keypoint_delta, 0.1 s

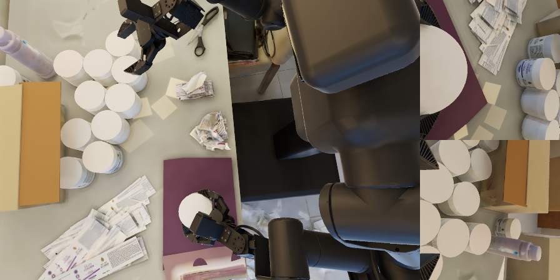R -263 671 366, -80 57 -19, -23 0 97, 108. L -60 781 -73, -63 71 31, 44 -1 90, 100. Camera 880, 0 99 17, 100 0 0

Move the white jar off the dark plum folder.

L499498501491500482509499518
